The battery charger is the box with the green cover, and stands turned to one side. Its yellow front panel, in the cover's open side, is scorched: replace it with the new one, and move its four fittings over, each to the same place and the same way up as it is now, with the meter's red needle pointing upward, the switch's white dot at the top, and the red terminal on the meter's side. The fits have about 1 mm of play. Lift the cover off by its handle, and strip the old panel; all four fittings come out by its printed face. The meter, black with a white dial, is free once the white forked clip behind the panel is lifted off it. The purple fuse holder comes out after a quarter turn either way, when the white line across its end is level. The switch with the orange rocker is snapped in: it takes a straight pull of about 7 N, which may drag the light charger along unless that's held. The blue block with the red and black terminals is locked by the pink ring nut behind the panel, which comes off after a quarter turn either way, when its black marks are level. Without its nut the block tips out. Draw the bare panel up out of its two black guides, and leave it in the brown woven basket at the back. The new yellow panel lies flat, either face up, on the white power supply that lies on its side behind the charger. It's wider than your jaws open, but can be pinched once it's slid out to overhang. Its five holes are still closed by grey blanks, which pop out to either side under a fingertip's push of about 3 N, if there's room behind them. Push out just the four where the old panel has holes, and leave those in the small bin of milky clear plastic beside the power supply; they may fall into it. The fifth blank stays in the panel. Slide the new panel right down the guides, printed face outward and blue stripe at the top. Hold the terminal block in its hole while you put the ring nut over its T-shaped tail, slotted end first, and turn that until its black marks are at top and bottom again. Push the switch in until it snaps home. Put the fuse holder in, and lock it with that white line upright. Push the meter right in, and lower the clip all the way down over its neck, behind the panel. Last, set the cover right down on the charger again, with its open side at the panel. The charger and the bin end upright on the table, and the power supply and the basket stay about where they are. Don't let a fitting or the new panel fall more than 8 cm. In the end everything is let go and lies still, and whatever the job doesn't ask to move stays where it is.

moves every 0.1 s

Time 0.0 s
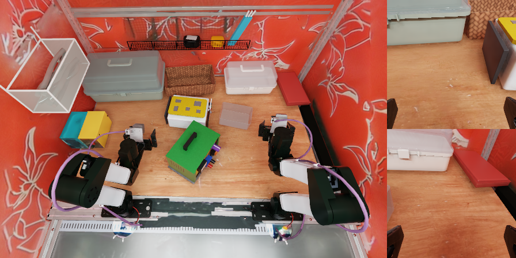C560 R589685363527528592596481478093 L439692360507525596600497493093

R488499490499494501478 L500489500500500500460
R476498480498488501478 L500478500500500500460
R462495468496481502487 L500457501501500500466
R452493462496476502500 L501442504501500500490
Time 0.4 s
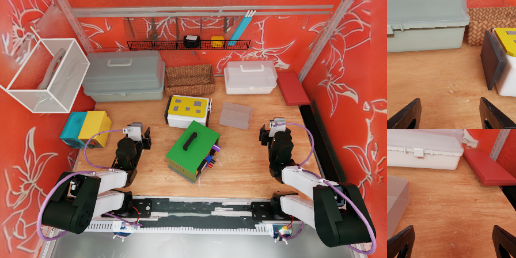C560 R582682357517528595598483488071 L438683359507521597600497493048

R446498458493472502500 L506433506496501500494
R443508453489471501500 L511434504490503501500
R437515445485467500500 L534452494480509502500
R432518439483464499500 L556469483472515502500
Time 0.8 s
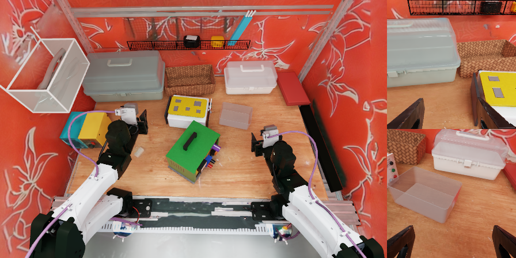C560 R564677344485527595597486519071 L445656362513520597599495488045

R431519435482464499500 L574496468465520505500
R433516436482465499500 L577513458463520507500
R437509438483467499500 L571523445464518512500
R441495442487470501500 L565522437466517516500
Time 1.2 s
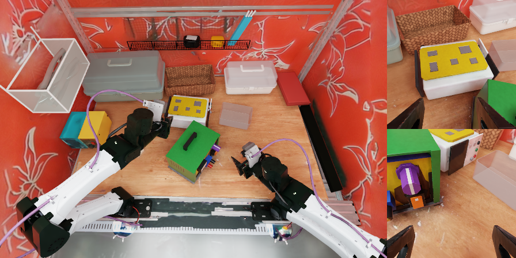C560 R540682323447541574578490562071 L474655350536550579592494462045

R446487447490473504500 L550514433473515518500
R448485452492476505500 L538508434478513518500
R458485464494482505500 L517517450485507515500
R464482474495487506500 L503525468490502512500
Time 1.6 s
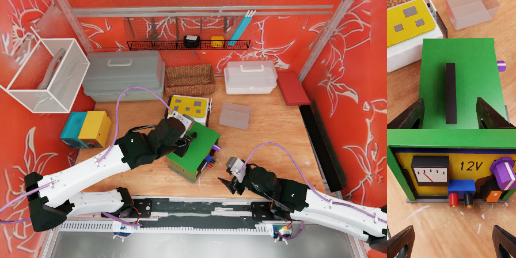C560 R525684305429550549554496584071 L490659330541570558583498445045

R477476489498495508500 L493520487495498507500
R484472499500499510500 L492512497498496504500
R490472503501501510500 L494506500499497503500
R491474504502502509500 L495503500500497502500
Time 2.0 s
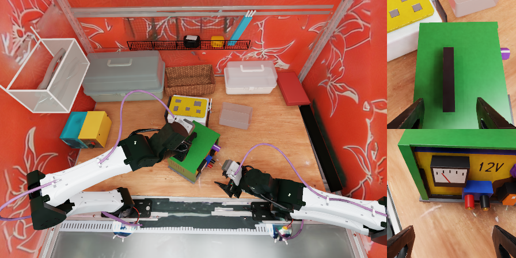C560 R522684303427551545551498586071 L488662328537573557584499446045

R492474503502501509500 L496503500
R492475503502501509500 L496502500
R493475504501502508500 L497502500
R493476504501502508500 L497503500
R493476504501502508500 L497502500
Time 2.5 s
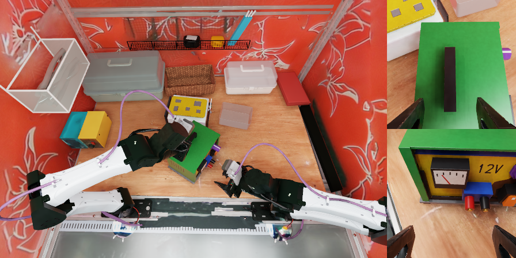C560 R522684303426551545551498586071 L488662329537573557584499446045

R493476504502502508500 L497502500
R493476503502501508500 L497502500
R493476504502501508500 L497502500
R493476504502502508500 L497502500
R493476503502501508500 L498502500
R493476503502501508500 L499502499
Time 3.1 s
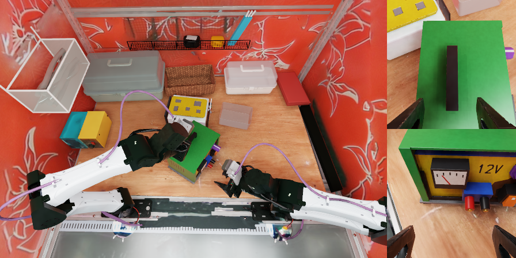C560 R522683303426550545551498586071 L488662329535574557585500447045

R493477504502502508500
R493477504502502508500
R493477504502502508500
R494477504501502507500
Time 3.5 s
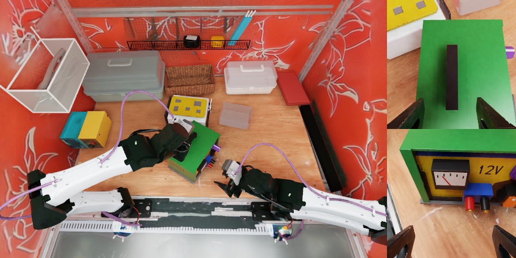C560 R521683303426550545551499586071 L488662328535574557585500448045

R494477504501502507500
R495479504501502507500
R496484503501501505500
R496485503501501505500
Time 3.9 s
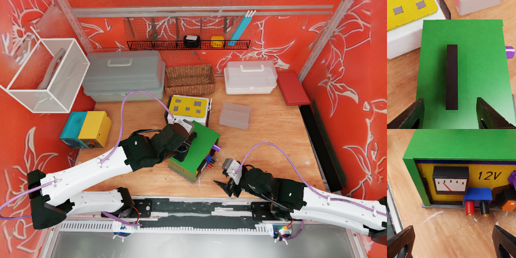C560 R521681303425548546552499586071 L488662328535574558585500448045

R496485502501501505500
R496485502501501505500
R496485502501501505500
R496486503501501505500
R496486503501501505500
R496485503501501505500
R496486502501501504500
R496486502501501504500
R496486502501501504500
R497486503501501504500
R497486503501501504500 L504509504499503500500
R497486503501501504500 L508518507498505501500
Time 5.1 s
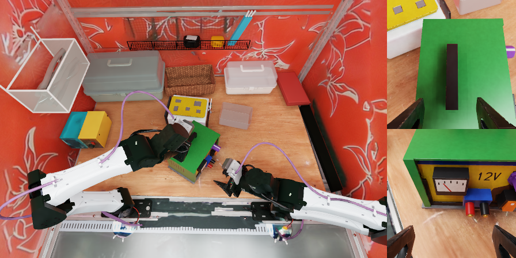C560 R521681303425548546552500586071 L488664328534575557585501447045

R496486502501501504500 L511522510498505501500
R496486502501501504500 L514520513499505499500
R497488502501501504500 L516512514501505497500
R498490502501501503500 L516508514502504496500
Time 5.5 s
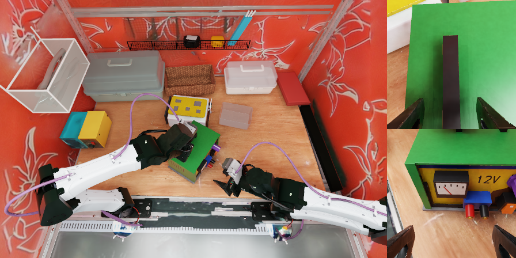C560 R521680303425547546552500586071 L489672331533578554584503446045

R498491502501501503500 L516507515502504495500
R498491502501501503500 L515508515502503495500
R498491502501501503500 L512505512502503496500
R498491502501501503500 L510499508502503496500
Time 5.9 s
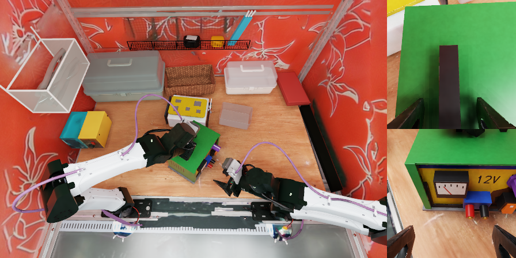C560 R521680303425547546552500586071 L492676334533577554584502445045

R498491502501501503500 L507495506503501496500
R498491502501501503500 L504495505503499497500
R498492502501501503500 L504495504503499498500
R499495502 L503495504502500498500
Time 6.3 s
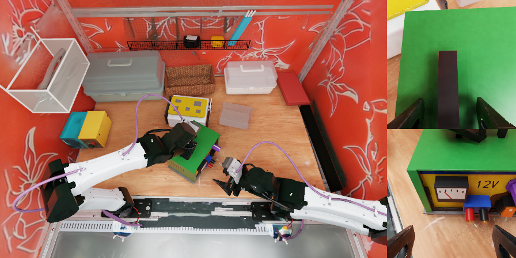C560 R520678304424545546552500585071 L492675335534576555584503445045

R500498502 L502495505502499498500
L503496504502500497500
L503495504502500497500
L503496504502500497500
L503495504502500497500
L503495504502500497500
L503495504502500497500
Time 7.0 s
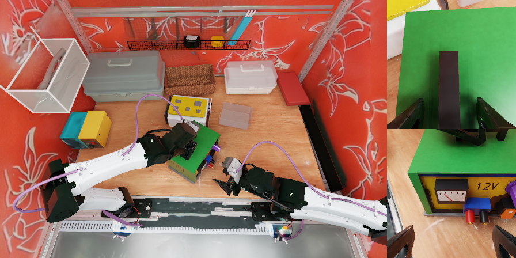C560 R520678304423545546552501585071 L492675335533576556584503446045

L503495504502500497500
L503495504
L502495504
L502495504
L502495503
L503496502
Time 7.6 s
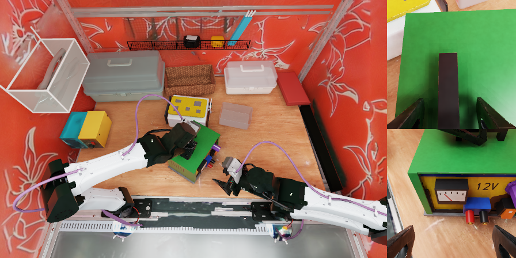C560 R520678304423545546552501585071 L492675335534576556584502446045

L502496502
L502496502
L502496502
L502495502
L502496502
L502496503
L502496503
L502496503
L502496502501500499460
L502496502501500499460
L502496502501500499471
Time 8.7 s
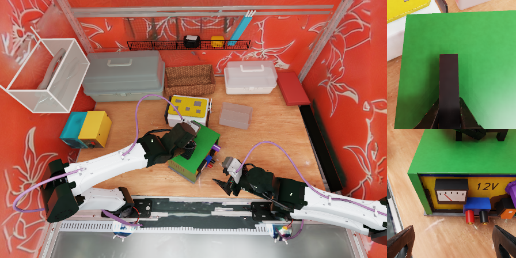C560 R520678304423545546552501585071 L492675335534575556584502446014

L501496502501500499487
L501496502501500499487
L501496502501500499487
L502482503502500497490
L502468504502500496490
L502461503502500496490
L503454503503500496490
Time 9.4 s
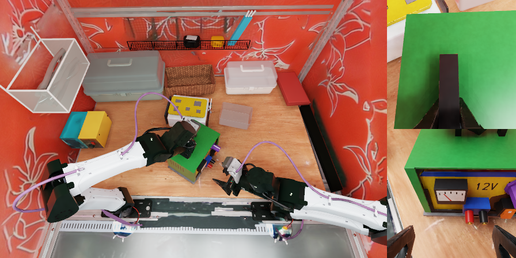C560 R520678304424545546552501585071 L492672335534576556584503446014

L503448503502500496490
L503443503502500497490
L503434502502501497490
L503432501502501497490
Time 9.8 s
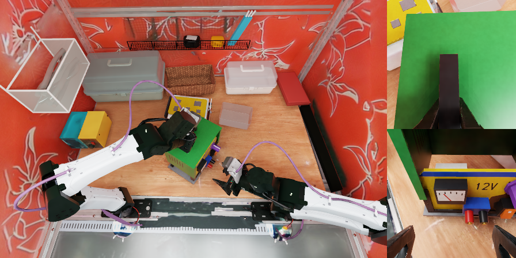C560 R520678304424545546552501585071 L493659335534576556584503446014

L501432500502501497490
L501432500502500497490
L497435500501501497490
L494439501500502498490
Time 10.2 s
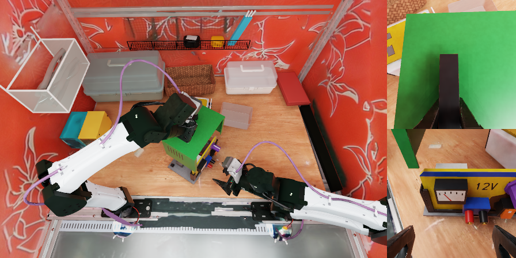C560 R520678304424545546552501585071 L493641336535575556584502446014

L471451506500501498490
L450462512499499499490
L432480513498498500490
L426486507498499500490
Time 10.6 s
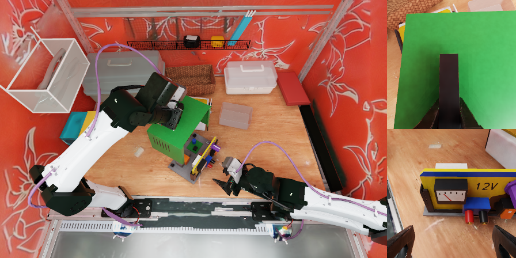C560 R520678304424545546552501585071 L478635343528579554588502453014

L428483497501502497490
L432486491502504496490
L437490484503504496490
L443492480504505495490
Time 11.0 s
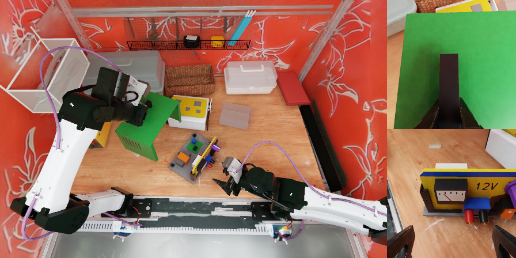C560 R520678304424545546552501585071 L451634342523580556592501461014

L454504478508506495490
L462514479511507494490
L482533484512509495490
L497542494513510495490
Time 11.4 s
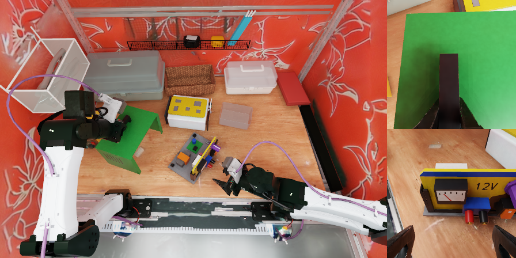C560 R520678304424545546552501585071 L434647333520581556595499467014

L510546506514511496490
L513545514514510496490
L511531519515508496490
L509519521516507496490
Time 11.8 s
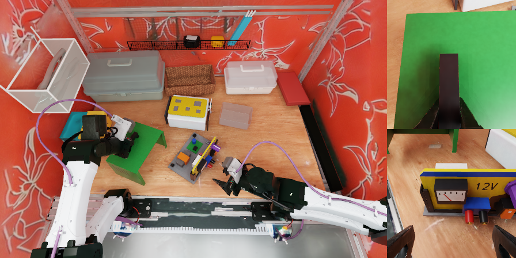C560 R520678304424545546552501585071 L435669331524581553593498462014

L509506521516506496490
L508501519516505496490
L508500517514505496490
L508501515513505496490
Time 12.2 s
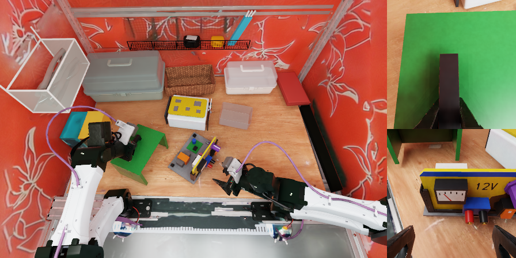C560 R520678304424545546552501585071 L435677332524579556592499462014

L508502514512505496490
L508503514511505497490
L507500511509504497490
L507497508506504497490
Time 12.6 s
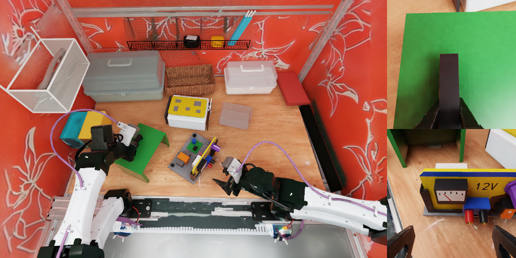C560 R520678304424545546552501585071 L436679335525575561592501460014

L505500505503502498490
L504504504500501498490
L503504504
L502503504
L502502504
L503502504
L503502504
L503502504
L502502504
L502502504
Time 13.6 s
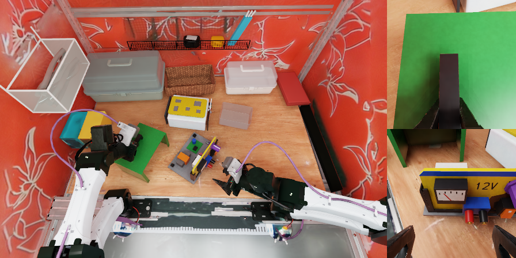C560 R520678304424545546552501585071 L436679335525575561592501461014

L502502504
L503502503
L503502503
L503502502
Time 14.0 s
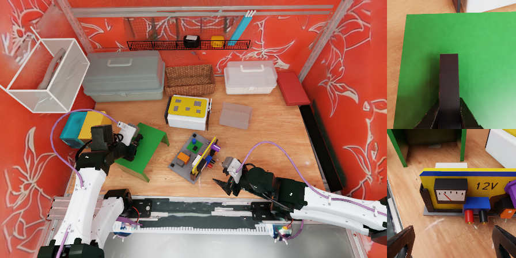C560 R520678304424545546552501585071 L436679335526575561592501461014

L502502502
L502502502
L502502502
L503502502
L503502502
L502502502
L502502501
L502502501
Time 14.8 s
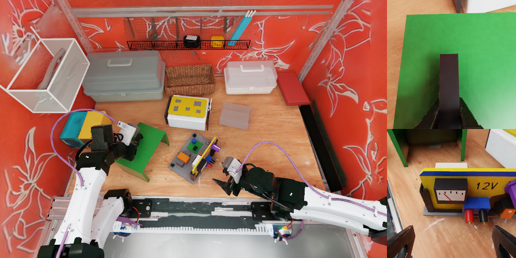C560 R520678304424545546552501585071 L436679336526574562592501461014

L503502500
L502502500
L502502500500501499540
L502502500500501499540
L503502500500501499540
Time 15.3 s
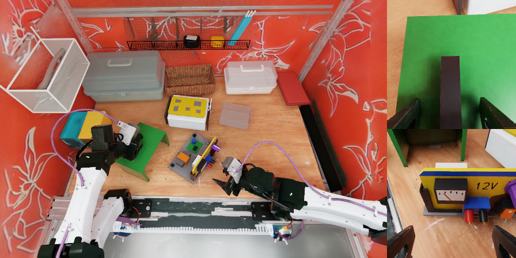C560 R520678304424545546552501585071 L436680336526574562592501461053

L502501498499501499525
L502500498499501499521
L502500497499501499511
L502501497
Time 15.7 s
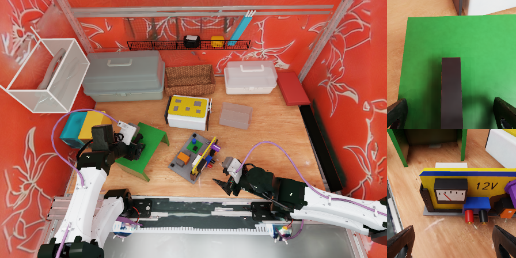C560 R520678304424545546552501585071 L436680337526573563592501461075

L502501496
L502501496
R499507504500502498500 L499489488
R497515509501505497500 L494479479
R494515512502505497500 L501466477496508500500
